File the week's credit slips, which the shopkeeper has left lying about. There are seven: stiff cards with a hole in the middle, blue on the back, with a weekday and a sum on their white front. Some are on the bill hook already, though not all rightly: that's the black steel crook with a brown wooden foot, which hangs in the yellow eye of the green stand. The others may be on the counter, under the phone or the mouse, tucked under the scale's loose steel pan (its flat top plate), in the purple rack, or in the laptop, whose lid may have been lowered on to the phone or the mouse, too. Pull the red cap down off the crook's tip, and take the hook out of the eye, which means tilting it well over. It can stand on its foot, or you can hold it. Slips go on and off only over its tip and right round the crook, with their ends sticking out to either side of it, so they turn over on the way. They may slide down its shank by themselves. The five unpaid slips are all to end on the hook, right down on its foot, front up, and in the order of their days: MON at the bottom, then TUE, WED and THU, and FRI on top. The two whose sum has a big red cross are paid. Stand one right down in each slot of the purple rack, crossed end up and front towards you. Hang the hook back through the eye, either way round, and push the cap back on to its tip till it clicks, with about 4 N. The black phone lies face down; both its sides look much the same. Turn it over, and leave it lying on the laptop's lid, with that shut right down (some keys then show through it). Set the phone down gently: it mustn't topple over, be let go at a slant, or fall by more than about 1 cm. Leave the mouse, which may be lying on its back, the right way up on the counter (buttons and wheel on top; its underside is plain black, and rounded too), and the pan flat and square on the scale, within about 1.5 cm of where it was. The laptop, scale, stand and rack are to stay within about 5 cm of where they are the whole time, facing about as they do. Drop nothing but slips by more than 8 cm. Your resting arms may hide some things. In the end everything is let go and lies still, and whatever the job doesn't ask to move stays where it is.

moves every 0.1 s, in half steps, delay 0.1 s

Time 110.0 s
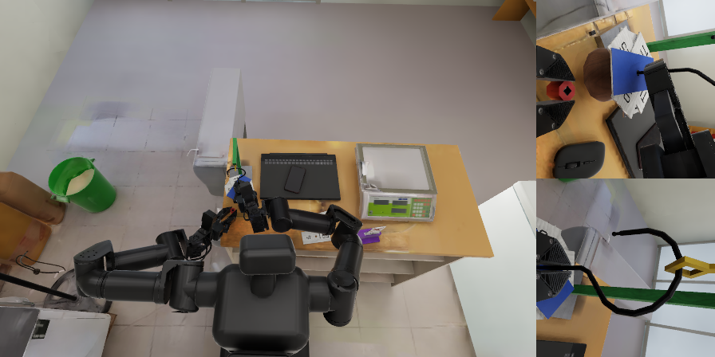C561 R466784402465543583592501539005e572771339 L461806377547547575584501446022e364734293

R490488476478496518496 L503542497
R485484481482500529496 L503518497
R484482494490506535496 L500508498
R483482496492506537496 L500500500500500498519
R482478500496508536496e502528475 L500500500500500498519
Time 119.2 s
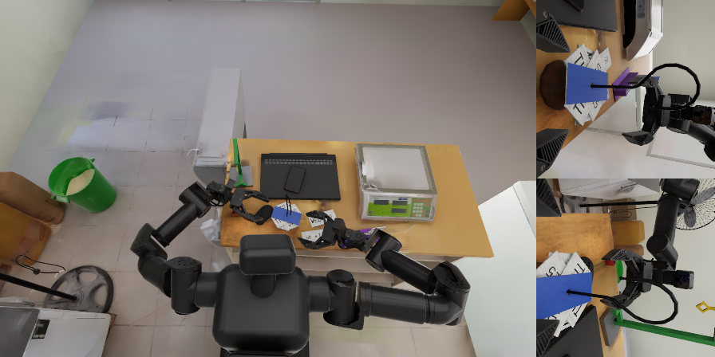C561 R529793356416534542543495590104e627726275 L502797373593522470470499405085e391775321

R492588516494554508500 L503494505
R477580522494540508500 L502496501
R468560530497520505500 L502496500
R459544526 L500496500
R480520519 L500496500
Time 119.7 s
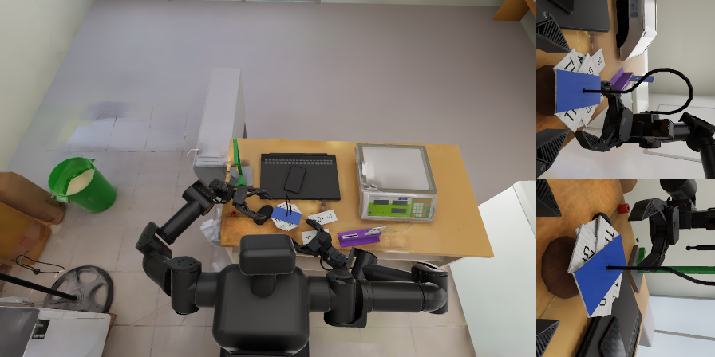C561 R526811362436532570573500568104e627740283 L504795374593521469469500405085e394776323

R494504510 L502496500
R501502504 L502496500
L500496500
L500496500
L502496500
L502496500
L500496500
L500496500
L502496500
L502496500
L500496500
L500496500
L502496500
L502496500
L500496500
L500496500
L502496500
L502496500
L500496500
L500496500
L502496500
L502496501
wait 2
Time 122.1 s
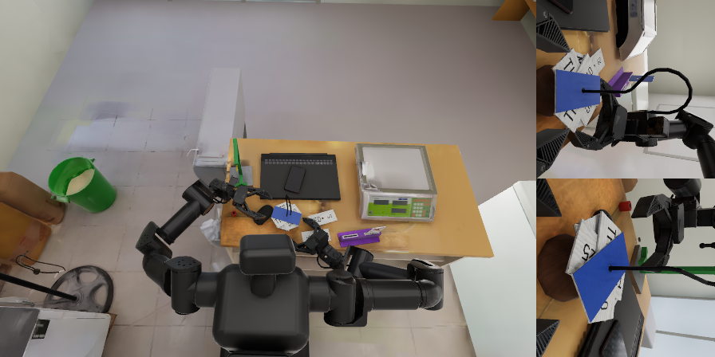C561 R524812364435532570573500568104e626744286 L504795374593521469469500405085e394776323

hold
hold
R485502514 L519502493500498500483
R473504525 L534506488500496498483
R476498518 L529506483498498499487
R481498517 L521510487498500500495
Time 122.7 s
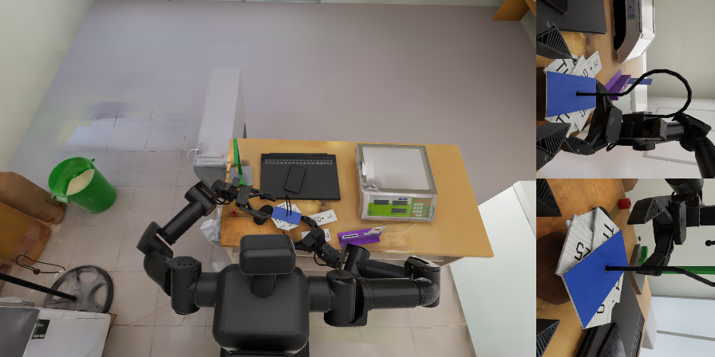C561 R521813367436532570573500568104e625746288 L508795373594520471470501405071e395777323

R484500518 L518508491
R482498519 L518508489
R488498511 L513506493
R490498509 L507504494
R492500508 L503504497
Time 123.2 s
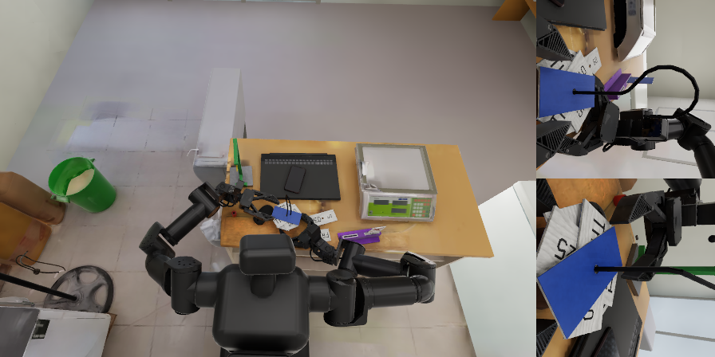C561 R517813371436532570573500568104e624749292 L511796372594520471470501405069e397779323

R492498508 L501504498
R492500510 L501504498
R492498510 L501504498
R492498508 L501502498
R495498505502500500466 L501502498500500500476
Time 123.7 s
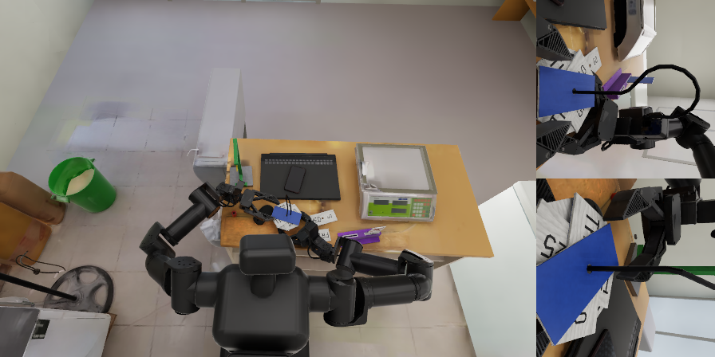C561 R515813373436532570573500568104e623751294 L511797372593520471470501405069e397779323

R498500500502500500466 L502500500500500500476
R500500500500500500470 L502500500500500498481
R500500498500500500483 L500500500500500498490
R500500498500500500482 L500502498498500500490
R500500498500500500482 L500500498500500500490
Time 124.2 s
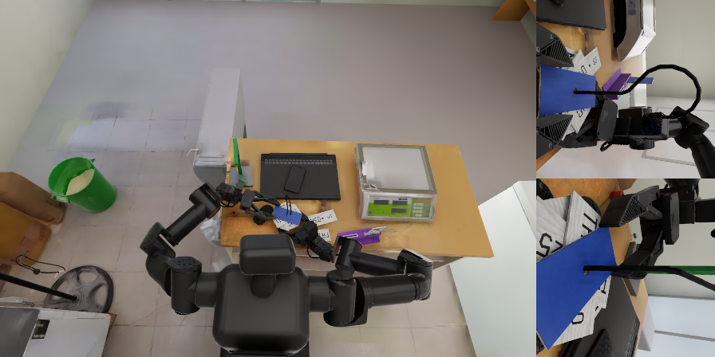C561 R515813374436531570574500568088e623751294 L512797372594520471470500404055e397779323

hold
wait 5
L500486498500494500490
L499472496500488500490
L499470488499466496490
L499474480499444494490
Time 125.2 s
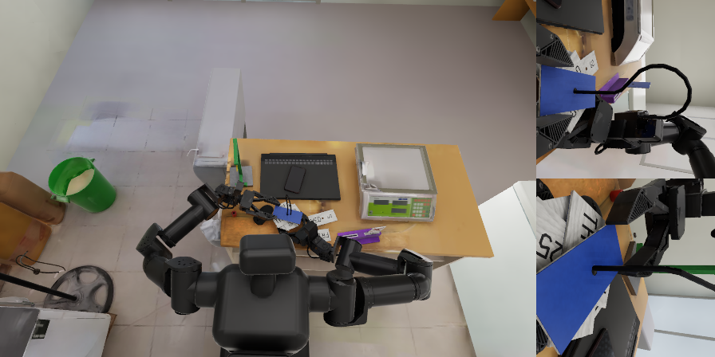C561 R516813374436531571574499567088e623751294 L512794371596520479479501402055e393778319

R492502494 L495478470499438494490
R492502492 L494474468501440494490
R492502492 L496464476499466496490e472490445
R492502494 L498452484497492497490e489492482
L500450500478496493490
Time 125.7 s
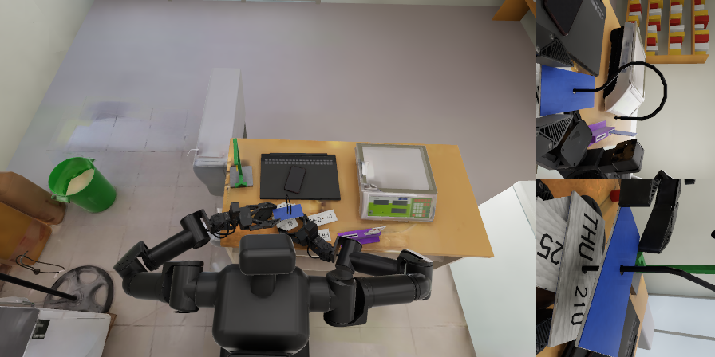C561 R515813374436531570574499567088e623751294 L512786367596516522522500402055e380774302

L500454500459494491490
L499456506450492487490
L497462513443492487490
L494464526456494490490
L493458539476496494490e515508527
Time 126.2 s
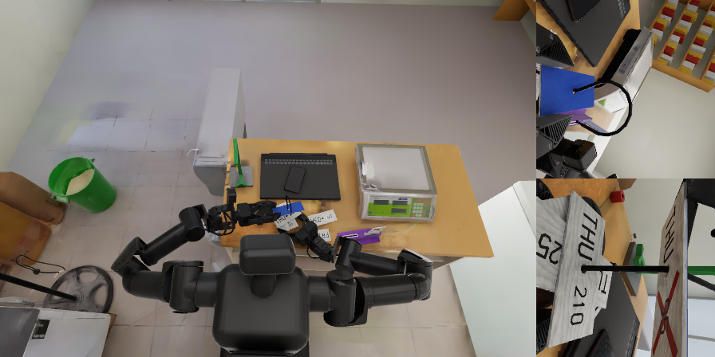C561 R515813374436531570574499568088e623751294 L511777367596516521526457414055e380772304

L493460539508500500490e512504524
L494458536534504504490
L495462524552506510490
L497466515563508514490
L501470504565510513490
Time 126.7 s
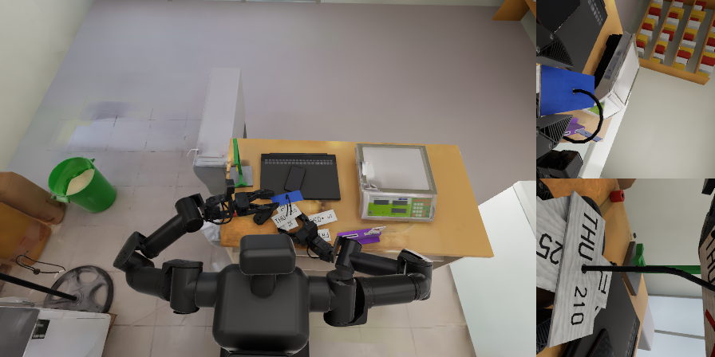C561 R515813374436531570574500567088e623752294 L509769375596516522525478406055e381771309

L502472500563510514490
L501474494563508514490
L502472491564508511490e500504492
L503478489564510511490e502508491
L504480485562510512490
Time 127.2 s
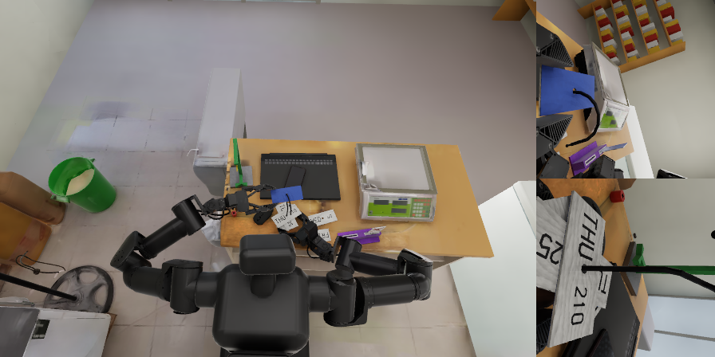C561 R515813374436531570574500568088e623752294 L509762375596514524516540410055e379769309

L504484485563508514490
L504484485563508514490
L504486483563508514490
L504488483563508514490
L504492481565506513490e500502498
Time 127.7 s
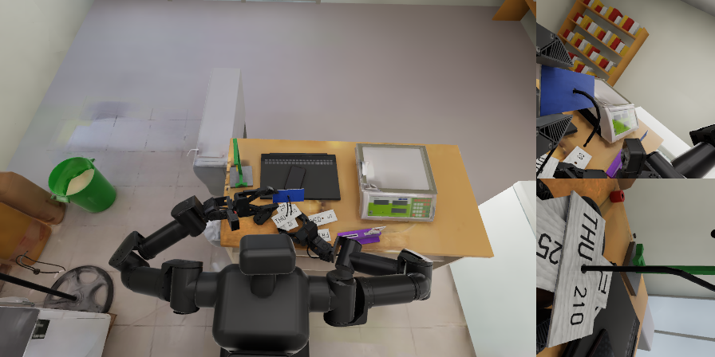C561 R515813374436531570574500568088e623752294 L511758370596512524502586448055e378768308

L504494481565506513490e501502496
L505498478561508512490
L505498480563508514490
L504502483563506514490
L505502478563506514490
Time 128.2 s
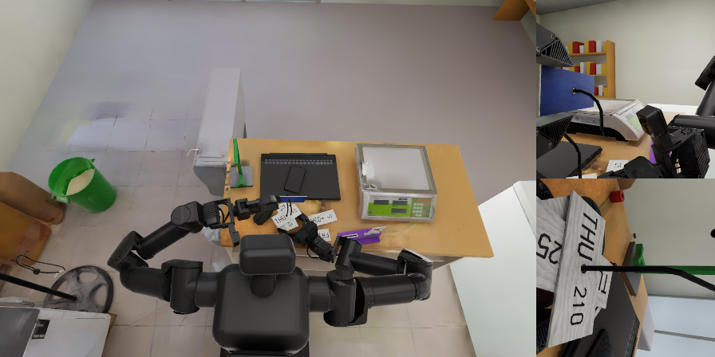C561 R515813374436531570574500568088e623752294 L512757365596509525489599507055e378767308

L505506476565506513490
L505508478565508513490
L504514481563506514490
L504514483563506514490
L504518481561506514490
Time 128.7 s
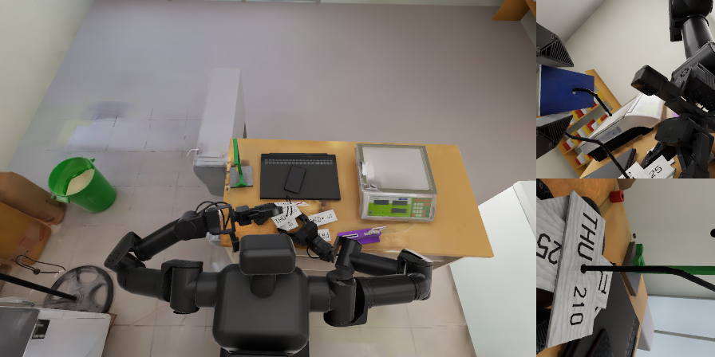C561 R515813374436531570574500568088e623752294 L513760361597506525479574564055e376765306

L502522483561506514490
L502530483561506514490
L504538483560506516490e503516477
L504548485546506513490e505520476
L501544498537502508490
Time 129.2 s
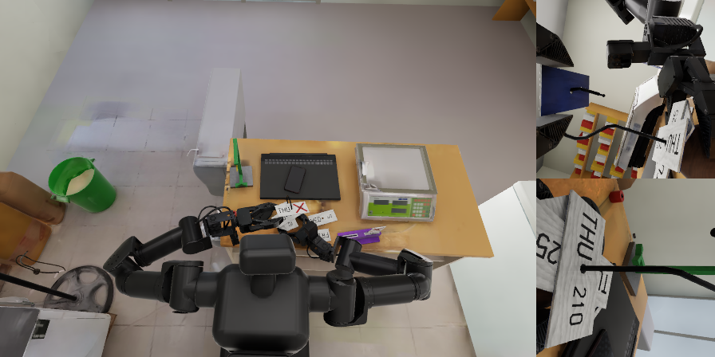C561 R515813374436531570574500568088e623752294 L513765358597504523477521595055e376767302

L500544500517500504490
L499546502502500501490
L499538502
L500532502
L500532502
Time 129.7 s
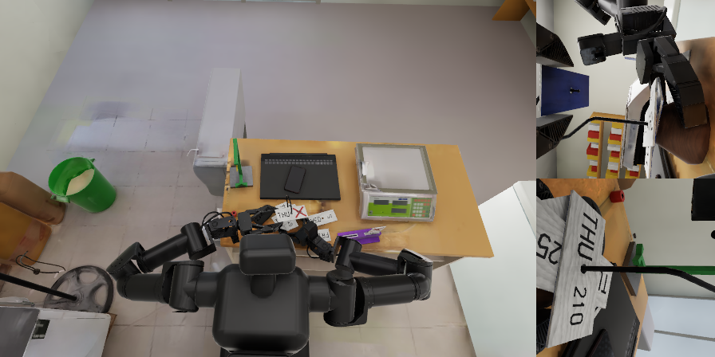C561 R515813374436531570574500568088e623752294 L513774357598504522478508597055e377770299

L500532502
L500524502
L500508500
hold
hold
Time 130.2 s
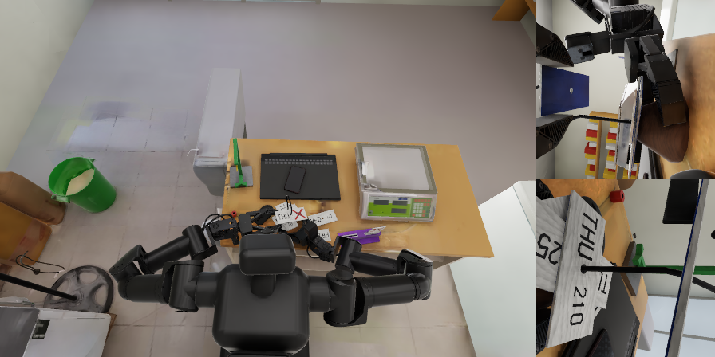C561 R515813374436531570574499568088e623751294 L513779357597504522478508597055e377770297

hold
R500500500500500500516 L463498492
R500500500500500500516 L427500481
R523494476500500500514 L399508475
R546490452500500500507 L391508467497500505490
R563490437 L423468478505512513490
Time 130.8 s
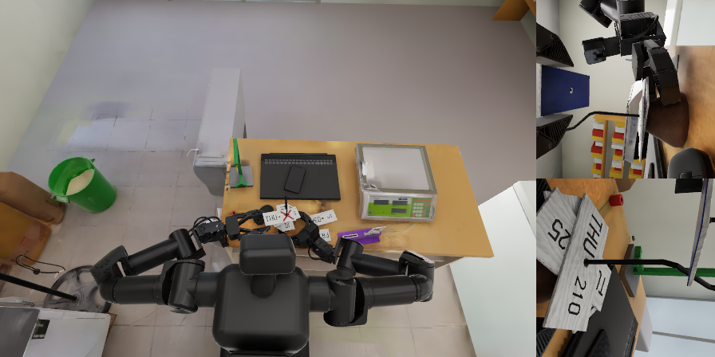C561 R517811371435530570573499568103e624748291 L498776354597501523477508597055e368753293

R566488435 L460428489511524518490
R557448453500492500479 L491384506520528516490
R547412472504482499479 L507372513525528517490
R546380493510478500482 L511408522524526513490
R529424501508488500492 L510440533521526509490e518464555
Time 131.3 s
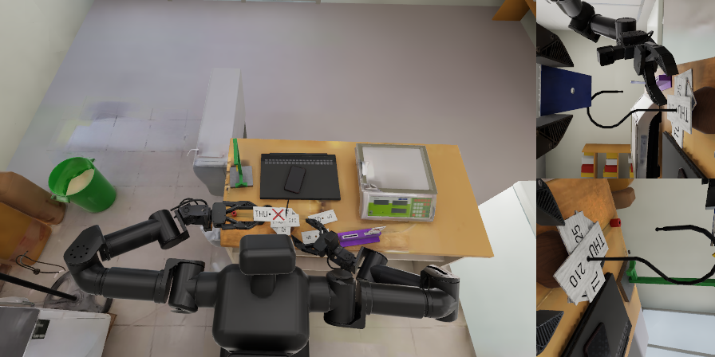C561 R530799357428530563566500575087e627729276 L492755353599512502498496600055e367719300

R528420506510488498500 L509448555518536508490e555390608
R530394495510476500500 L562480545515534513490
R541368500516474498500 L611508533509524512490
R541372498518472498500 L603516508502520508490
R541372498518472498500e480468451 L580510507503514505490
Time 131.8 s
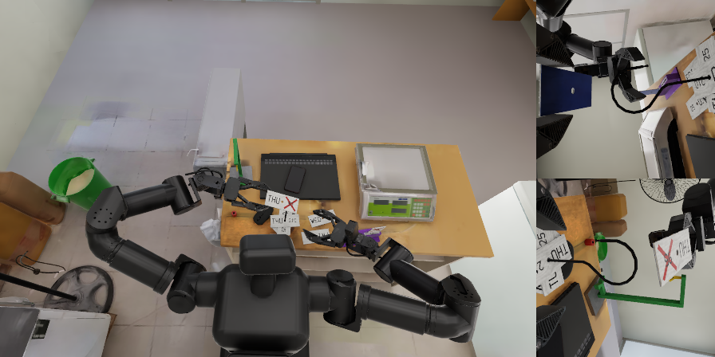C561 R537773355416525548548494587082e624712264 L505745362596519481523481596055e381701323

R541376500520470497500e485486464 L541506507501506504490
R537374501522468497500 L515502503
R501422512516480496500
R466470523510494498500
R467490510
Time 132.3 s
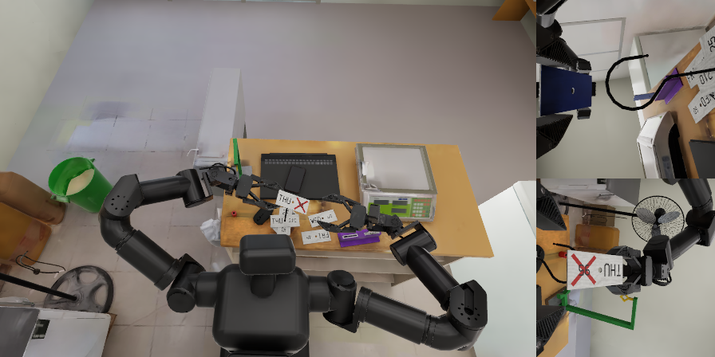C561 R542748355407521530527482595082e622709259 L513746363595522477528481594055e389698332

R488494501
hold
hold
R482502509501500504500
R466506514502500508500
R469506509502498508500
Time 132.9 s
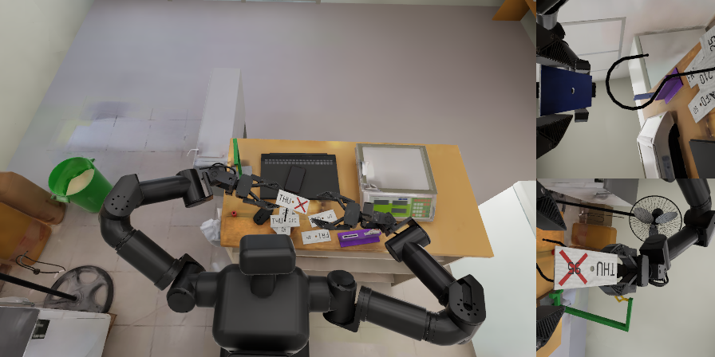C561 R537748357406519530527481595082e623711262 L513746363595522477527481594055e389698332

R477506506
R479506507501500504500
R479504505
R486502503
R488502503
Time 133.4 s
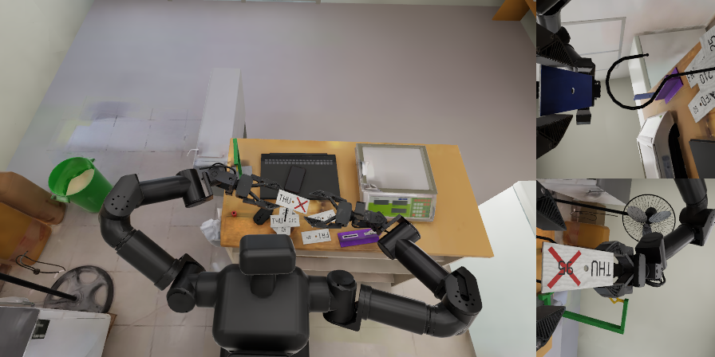C561 R531749359406515530527481595082e625716267 L513746363595522477527481594055e389698332

R489502505
R488502503
R488500503
R488500503
R488500503
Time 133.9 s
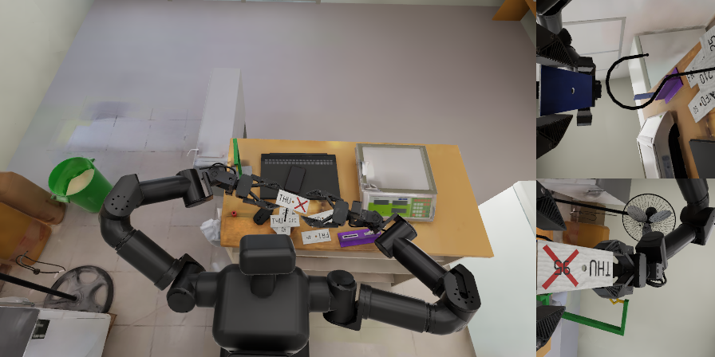C561 R529750360406515530527482595082e626717269 L513746363595522477527481594055e389698332

R494500501500500500462
R498500499500500500462
R500500500500500500469
R500500500500500500487
R500500500500500500490
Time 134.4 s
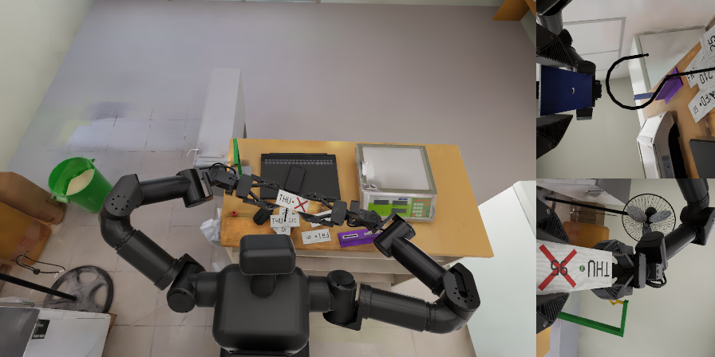C561 R528750360406515530527482595056e626718270 L513746363595522477527481594055e389698332

R500500500500500500490
R500500500500500500490
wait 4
L500500500500500500522
L500500500500500500522
L500500498500500500518
L500500498500500500507
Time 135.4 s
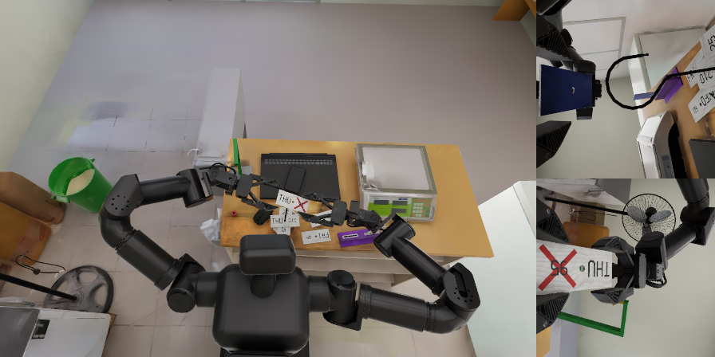C561 R528750360406515530527482595056e626718270 L513746363595522477527481594072e389698331

hold
hold
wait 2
L467492508
L436486516
R524500496516486480490 L432514516483482496500
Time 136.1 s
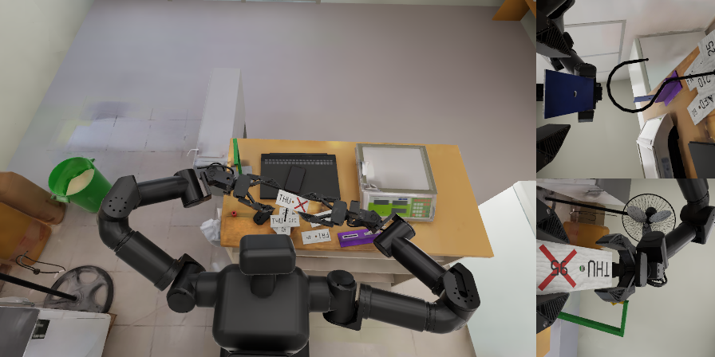C561 R528750360406515530527482595056e626718270 L509745363594522476528482594076e387699329

R549500490531474459490 L444544505463468492500
R567492498542470451490 L461574485446460490500
R571490495545466446490 L476582479442456489500
R569490498547466446490 L483582473436460489500
R569492498547466447490 L487576479432464490500
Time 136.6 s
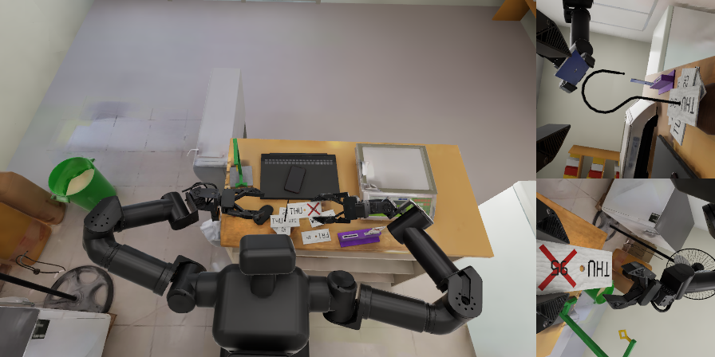C561 R541751356412547513487451586056e626717270 L498760363599511501497519598076e374711318

R569500498547466447490 L490566484430470490500
R569504496547466446490 L492558485428476491500
R567512494545464446490 L498546490428484491500
R567518494545464448490 L501536496428490491500
R567530494543466448490 L501532498428492491500
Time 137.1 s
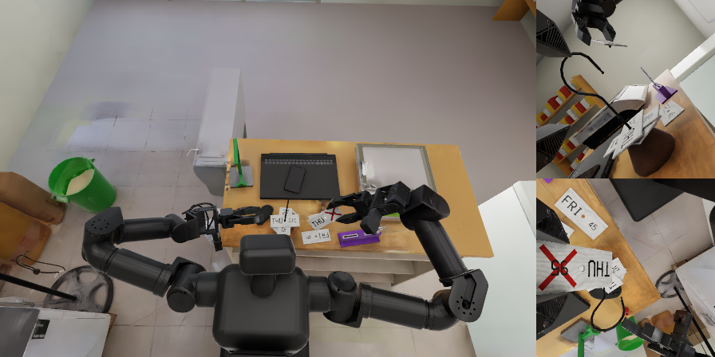C561 R560755354442580514434444549056e626718272 L496774361598510518481576562076e371718316

R568536492543466446490 L500530500428492491500
R566542490543464446490 L500530500428494491500
R565546488543464446490 L500530502430494490500
R565548486543464446490 L501532504430492490500
R565548486543464446490 L500534502428492491500
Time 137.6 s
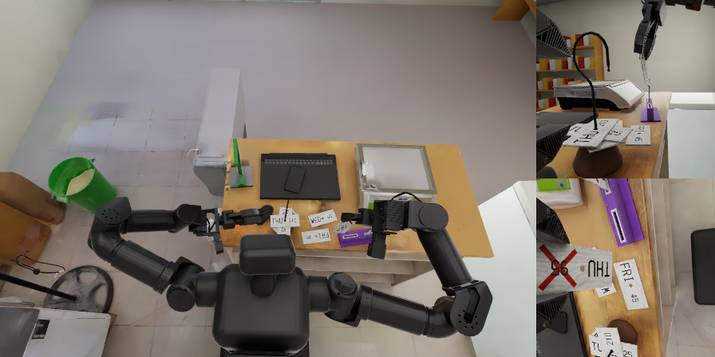C561 R579767352479591536403476504056e625718266 L496781361598512518488599497076e376716324

R540548488528476464490 L509550504426494493509
R516550490515488484490 L516564506427494495509
R503532495505496495490 L517564502427496497507e540538554
R497508497 L514556499425496497500e533540541
L508532500425494497500
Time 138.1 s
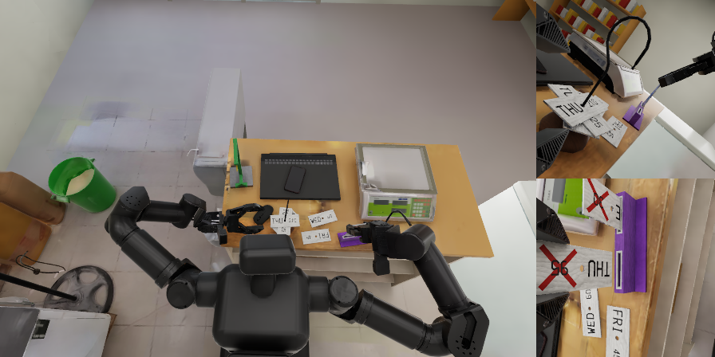C561 R587778350494586550401500487056e623722254 L499792363597517514496575434084e385719336

L503518497425496497500
L500512498427496497500
L499514496427496497500
L501512494438496499500e508504506
L501512494451498500500e500502500
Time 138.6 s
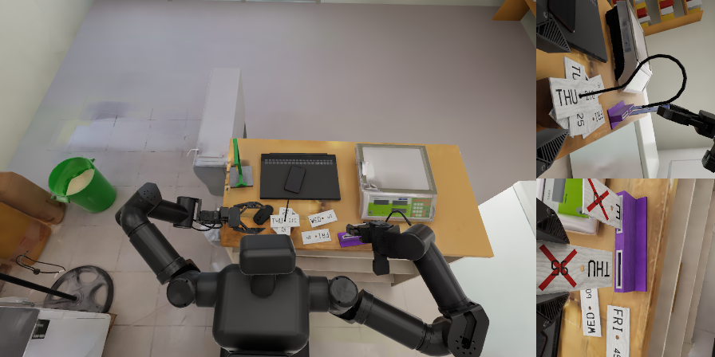C561 R587778350493586550401500487056e623722254 L500795363598521506502517401084e391722342

L499504496473498498500
L499504496
hold
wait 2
R500504500
R500510500
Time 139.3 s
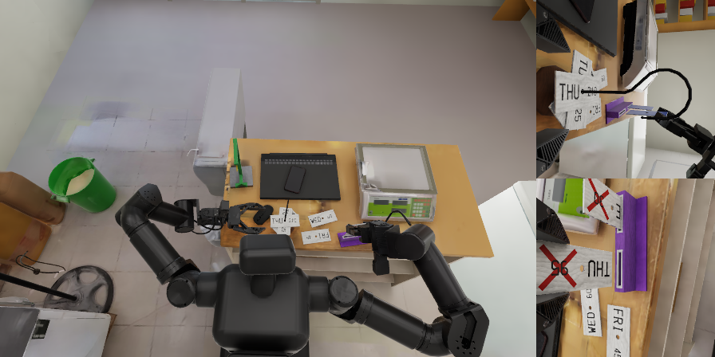C561 R587778350493586550401500487056e623722254 L500795363598521503503500400084e391722342

R501514498
R501510498
R501508498500498500490
R502510500
R503512497
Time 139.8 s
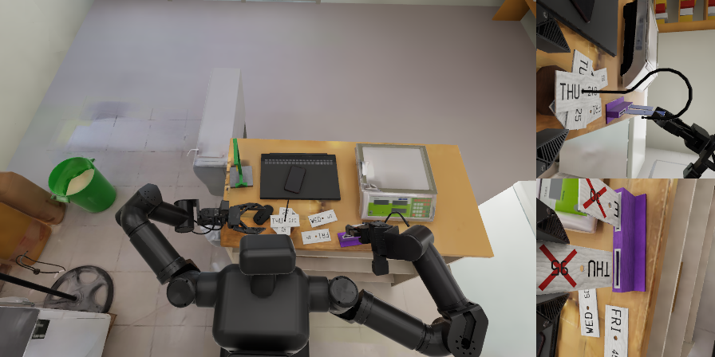C561 R587780350493586550401500486056e623723254 L500796363598521503503500400084e391722342

R501510498
R501510498
R501510498
R501512498
R502508500
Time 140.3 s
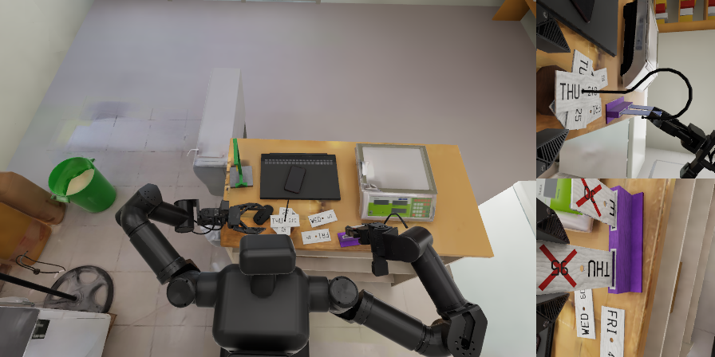C561 R587783350493586550401500485056e622724253 L500796363598521503503500400084e391722342

R500508498
R500512498
R501516498
R501510498
R500508498
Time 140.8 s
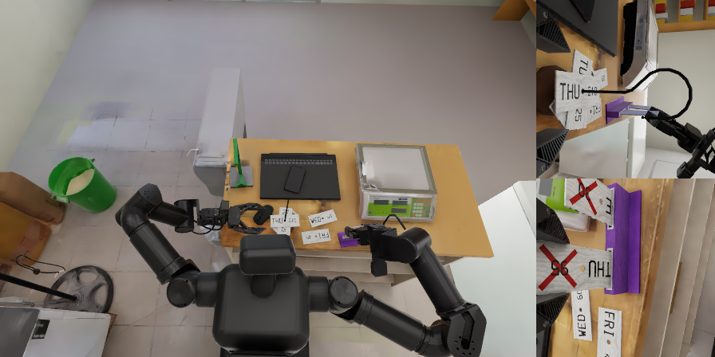C561 R587785350493586550401500485056e622724253 L500796363598521503503500400084e391722342

R500512498
R501514498
R501508498
R501508498
R502512500
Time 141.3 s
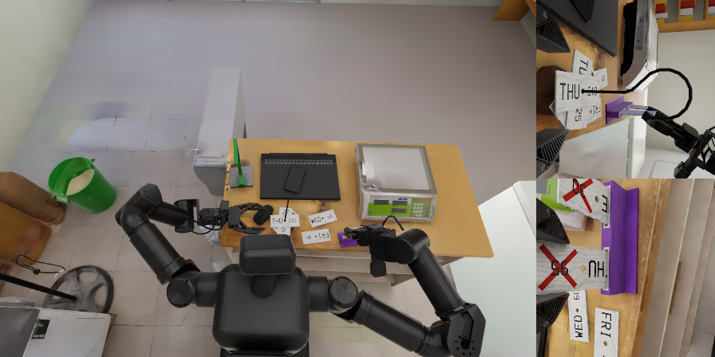C561 R587787350493586550401500485056e622725252 L500796363598521503503500400084e391722342

R500514498
R500508498
R501508498
R501510498
R500512498
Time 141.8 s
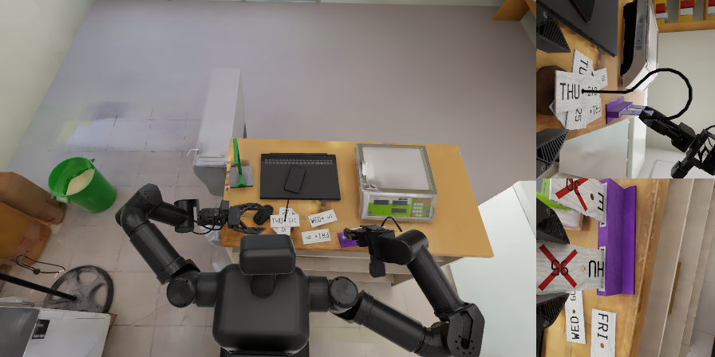C561 R587790350493586550401500485056e622725252 L500796363598521503503500400084e391722342

R500508498
R500510498
R501512498
R501512498
R501508498
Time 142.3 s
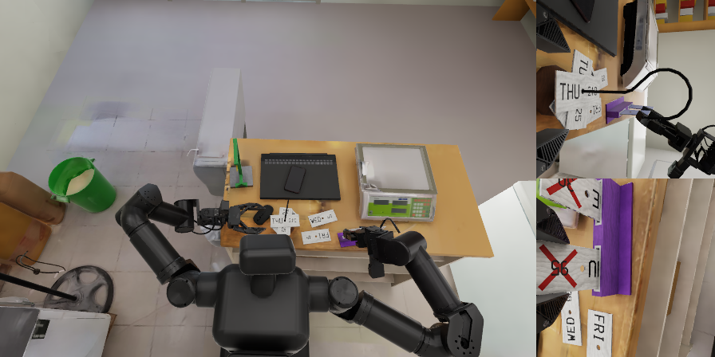C561 R587792350493586550401500485056e622725252 L500796363598521503503500400084e391722342

R500506498
R500500500
hold
hold
hold
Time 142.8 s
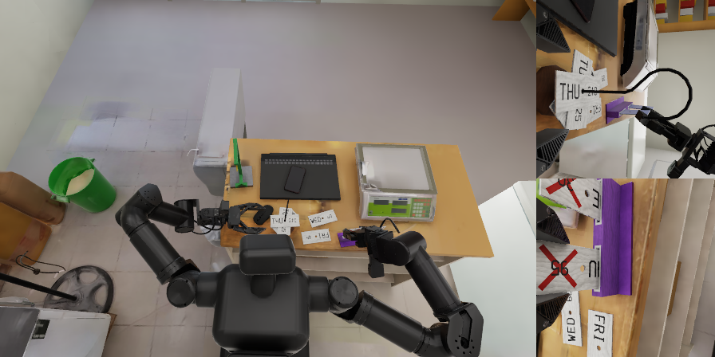C561 R587792351493586550401500486056e622726252 L500796363598521503503500400084e391722342

hold
R500500500500500500514
R500500500500500500514
R500500500500500500511
hold
hold
